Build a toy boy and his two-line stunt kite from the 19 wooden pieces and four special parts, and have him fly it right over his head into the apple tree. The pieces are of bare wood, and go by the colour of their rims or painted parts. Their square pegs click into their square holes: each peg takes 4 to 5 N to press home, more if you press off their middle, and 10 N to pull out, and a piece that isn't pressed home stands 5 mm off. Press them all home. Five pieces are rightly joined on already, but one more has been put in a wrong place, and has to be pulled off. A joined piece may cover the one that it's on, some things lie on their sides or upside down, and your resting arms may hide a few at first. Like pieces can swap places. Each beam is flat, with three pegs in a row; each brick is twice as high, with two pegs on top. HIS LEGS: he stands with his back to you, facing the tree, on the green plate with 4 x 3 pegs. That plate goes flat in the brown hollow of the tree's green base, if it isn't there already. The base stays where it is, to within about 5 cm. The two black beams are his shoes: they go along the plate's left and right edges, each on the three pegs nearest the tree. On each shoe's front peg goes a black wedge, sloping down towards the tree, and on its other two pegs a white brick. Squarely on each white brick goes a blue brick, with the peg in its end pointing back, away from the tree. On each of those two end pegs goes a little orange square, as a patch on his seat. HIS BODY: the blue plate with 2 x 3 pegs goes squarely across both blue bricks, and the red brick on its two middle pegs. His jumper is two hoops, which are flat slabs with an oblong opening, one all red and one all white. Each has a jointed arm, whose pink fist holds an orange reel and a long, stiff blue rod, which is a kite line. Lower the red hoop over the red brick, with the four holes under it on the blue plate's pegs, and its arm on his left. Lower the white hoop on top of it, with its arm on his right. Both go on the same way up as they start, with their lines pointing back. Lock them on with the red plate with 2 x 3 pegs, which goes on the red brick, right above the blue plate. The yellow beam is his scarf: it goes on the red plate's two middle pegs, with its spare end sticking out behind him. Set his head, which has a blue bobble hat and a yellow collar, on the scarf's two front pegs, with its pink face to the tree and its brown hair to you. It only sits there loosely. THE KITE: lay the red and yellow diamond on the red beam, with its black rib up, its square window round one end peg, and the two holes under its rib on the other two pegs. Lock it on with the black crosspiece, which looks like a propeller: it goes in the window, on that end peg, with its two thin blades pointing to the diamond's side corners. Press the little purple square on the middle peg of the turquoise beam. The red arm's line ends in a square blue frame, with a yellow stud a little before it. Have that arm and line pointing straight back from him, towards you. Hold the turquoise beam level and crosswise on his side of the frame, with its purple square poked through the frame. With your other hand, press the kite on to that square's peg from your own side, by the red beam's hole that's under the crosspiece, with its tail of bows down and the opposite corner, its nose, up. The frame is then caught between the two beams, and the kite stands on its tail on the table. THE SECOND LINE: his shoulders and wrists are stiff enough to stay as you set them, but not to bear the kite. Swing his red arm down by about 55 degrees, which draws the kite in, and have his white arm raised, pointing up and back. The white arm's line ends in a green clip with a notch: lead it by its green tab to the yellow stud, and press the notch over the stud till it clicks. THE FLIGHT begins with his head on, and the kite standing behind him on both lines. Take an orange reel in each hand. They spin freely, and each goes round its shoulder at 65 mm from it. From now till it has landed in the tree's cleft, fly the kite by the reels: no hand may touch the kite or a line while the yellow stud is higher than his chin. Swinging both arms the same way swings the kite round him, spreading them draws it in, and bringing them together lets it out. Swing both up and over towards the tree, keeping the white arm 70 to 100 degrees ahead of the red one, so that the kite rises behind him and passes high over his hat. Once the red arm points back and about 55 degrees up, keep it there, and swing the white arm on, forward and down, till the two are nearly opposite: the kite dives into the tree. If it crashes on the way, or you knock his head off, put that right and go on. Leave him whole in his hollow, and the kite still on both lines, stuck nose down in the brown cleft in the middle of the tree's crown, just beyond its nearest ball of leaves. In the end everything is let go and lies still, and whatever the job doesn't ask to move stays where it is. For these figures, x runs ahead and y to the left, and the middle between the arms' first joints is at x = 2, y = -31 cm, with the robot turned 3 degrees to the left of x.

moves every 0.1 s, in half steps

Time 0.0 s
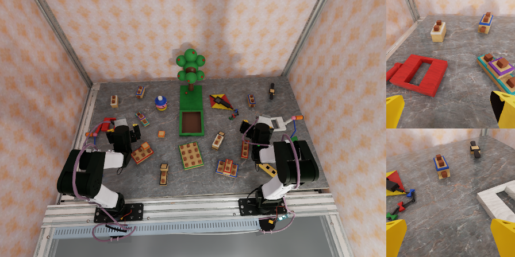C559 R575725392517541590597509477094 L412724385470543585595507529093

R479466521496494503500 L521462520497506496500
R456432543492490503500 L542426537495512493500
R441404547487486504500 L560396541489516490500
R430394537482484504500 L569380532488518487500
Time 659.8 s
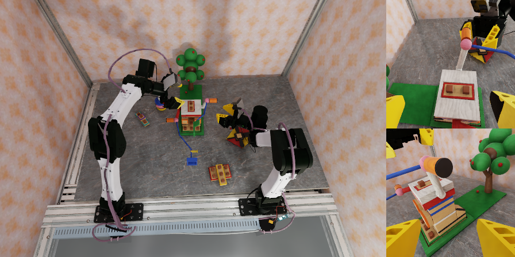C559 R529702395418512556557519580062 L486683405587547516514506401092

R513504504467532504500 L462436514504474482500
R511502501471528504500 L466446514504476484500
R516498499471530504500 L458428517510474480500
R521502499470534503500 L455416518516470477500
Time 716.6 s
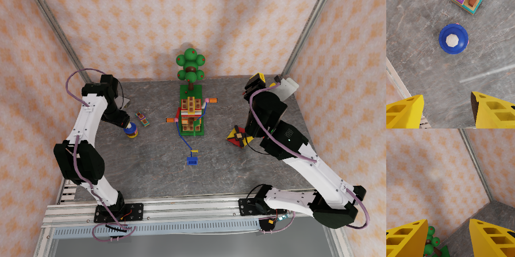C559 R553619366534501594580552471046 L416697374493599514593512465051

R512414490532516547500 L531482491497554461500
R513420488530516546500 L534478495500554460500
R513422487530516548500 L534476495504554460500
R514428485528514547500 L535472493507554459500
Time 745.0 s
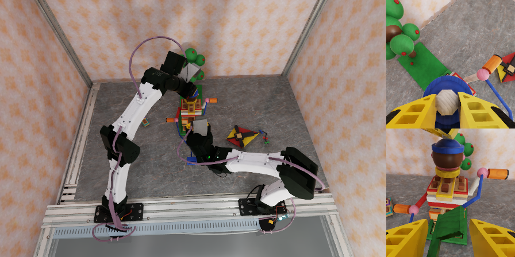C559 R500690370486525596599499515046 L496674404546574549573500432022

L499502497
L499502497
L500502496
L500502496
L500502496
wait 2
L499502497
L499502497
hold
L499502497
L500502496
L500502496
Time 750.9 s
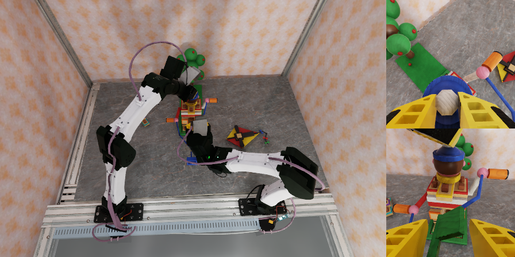C559 R500690370486525596599499515046 L497677403547573550572501431022

L497492501
L497492501
L497492501
L498492499
L498492499
L500496500500500500525
L500500500500500500525
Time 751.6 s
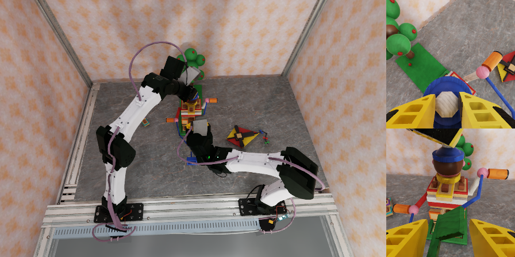C559 R500690370486525596599499515046 L497677403547573550572501430034

L500500500500500500521
hold
R504472497503502508500 L496482498
R505442494505504516500 L494466495
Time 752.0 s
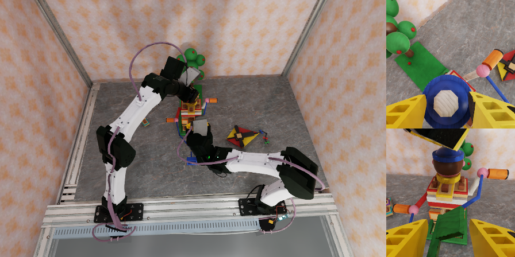C559 R500690370486525596599499515046 L496678402547574549572501430045

R509414491508508524500 L493452492504500497500
R510388489511510532500 L492436494507500495500
R517374493512508535500 L486442493504498496500
R525378495512506530500 L479444489502494496500
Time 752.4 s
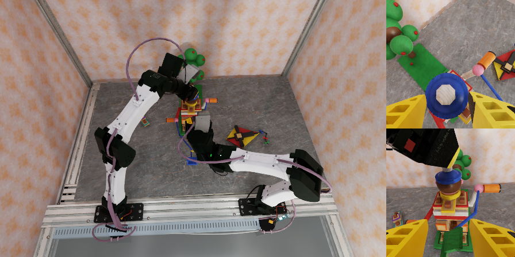C559 R500677369485519597599510513046 L495672401547573550572501430045

R529392496510504525500 L476448490501492498500
R531394500510502521500 L462454490497484496516
R534394504511498519500 L449460490496476496516
R536396504511496514500 L442466491494470495509
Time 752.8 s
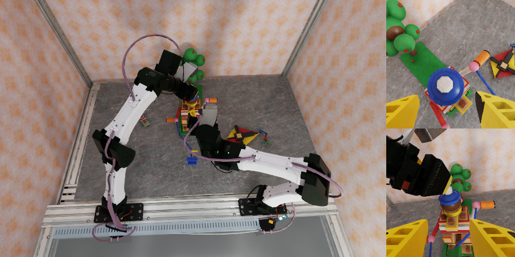C559 R503663368484513598597520513046 L493668398546573550574499432060

R540394500509494513500 L434470494494464495500
R542394496508490511500 L428484497491458496500
R541400494506488510500 L428500502488458496500
R546406489505488507500 L428508505487456498500
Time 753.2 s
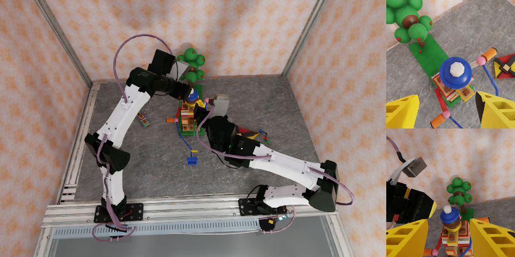C559 R509649368482507598595526515046 L485666396540575553583496444061

R547410486504488504500 L428508505487454498500
R544422484503486504500 L431502504490456497500
R549448495499490493500 L423498497491452496500
R550474507495492484500 L413496495491446496500
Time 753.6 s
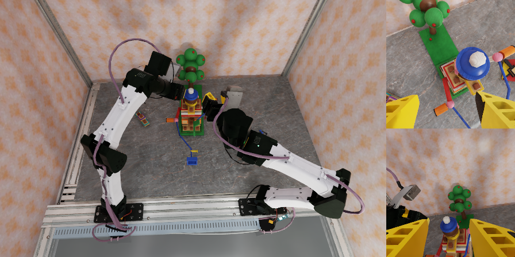C559 R515639367480506598594529518046 L479668396532578554590493457061

R546514525487494471500 L410498493491442496500
R539540533479494465500 L410498493493442496500
R526538524481492471500 L427500495495452497500
R524542523478492471500 L431514504495454497500
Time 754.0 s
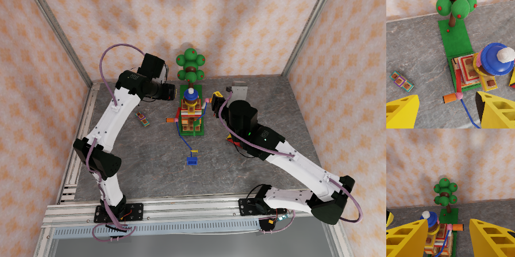C559 R524645373484518597598515514046 L468669393519581556598490481061

R524552528477492471500 L434526512494452499500
R524548528478494473500 L441528515496456500500
R530546521478494476500 L447540525497456501500
R531540513477494479500 L450554533497456501500
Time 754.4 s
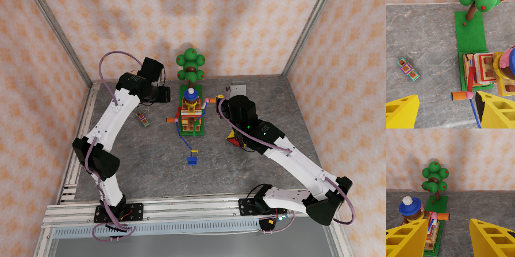C559 R529654377488532594599503512046 L462676393509585552600491498061

R540536513478496482500 L451564540497456501500
R543538512475496483500 L450566547502454501500
R543540508472496484500 L453572550501454503500
R544542506472494484500 L453584550500454504500
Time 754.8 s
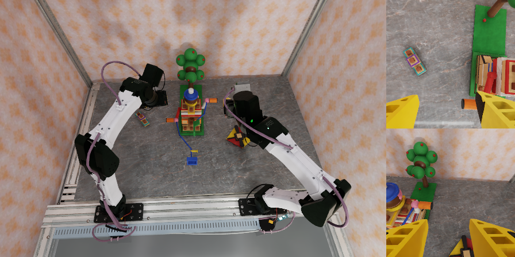C559 R537662380494545589599495509046 L456686395499587550599492515061

R527526500480494490500 L463564547501464503500
R531528495478494491500 L457572541500462504500
R538532495475494492500 L452578539502460505500
R547534496472498493500 L447584534501458507500
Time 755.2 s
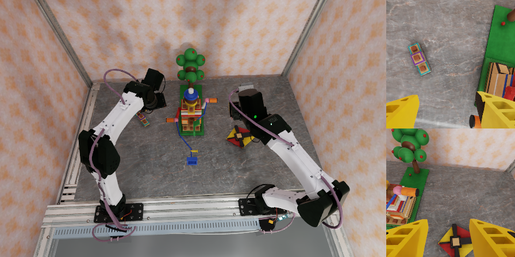C559 R544668380498556583599490509046 L452696397492588547596494528061

R547538490471498495500 L442592531501454507500
R546540485469496496500 L440592531501452507500
R546536480470496498500 L440588526503454508500
R546536474467498499500 L439590523503456508500
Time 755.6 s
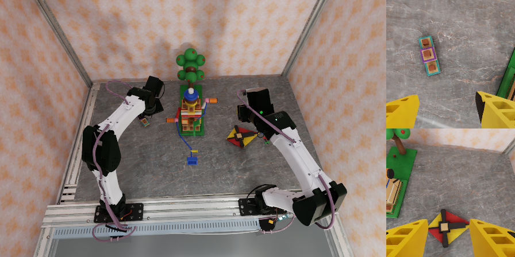C559 R554675378503568573599488508046 L446708397482589543590497544061

R545538469465498503500 L437592518504456509500
R538532470469496505500 L443582516504460509500
R538534465465498507500 L452574521504468509500
R533532461467498508500 L461564525505474507500
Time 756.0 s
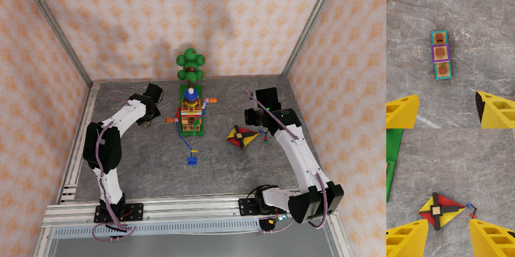C559 R561681375504578562599489507046 L441717397475588540583499555061

R529528461469498509500 L465558525505480507500
R517520466478496509500 L467550522504484506500
R511514470479496510500 L471538517503486508500
R509510473483498512500 L474528516503488508500
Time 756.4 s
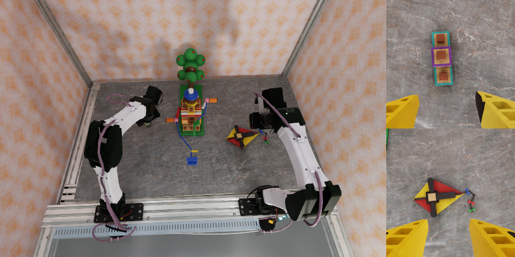C559 R566686370504585552599492506046 L439722398474588540581498558061

R509508473483498512500 L475524514501488507500
R507506477486498511500 L475526510499488506500
R504504479488498510500 L476526508498488508500
R503502481488498510500 L476526508498488508500
